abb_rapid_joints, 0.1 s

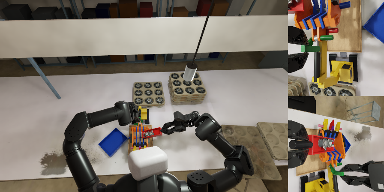R joints -48 -66 20 -132 -43 59 68, 379 -139 354, 8 70 -71, 100 -5 7, 18. L joints -126 28 -111 -101 -114 -53 36, 509 25 313, 23 -27 -94, 97 -3 25, 16. Camera -57 16 1258, 64 -3 -77, -5 -100 0
T_ROB_R: MoveAbsJ [-48.5,-66.5,20.4,-132.3,-43.2,58.5,68.0], vmax, fine, tool0;
T_ROB_R: g_MoveTo 17.9;
T_ROB_L: MoveAbsJ [-125.6,27.8,-110.5,-100.6,-113.7,-52.7,36.4], vmax, fine, tool0;
T_ROB_L: g_MoveTo 16.0;

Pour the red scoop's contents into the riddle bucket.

T_ROB_R: MoveAbsJ [-59.6,-62.8,28.6,-132.5,-37.0,63.4,73.0], vmax, fine, tool0;
T_ROB_R: g_MoveTo 0.0;
T_ROB_L: MoveAbsJ [-125.4,27.8,-110.6,-100.4,-114.3,-52.3,36.0], vmax, fine, tool0;
T_ROB_L: g_MoveTo 0.0;
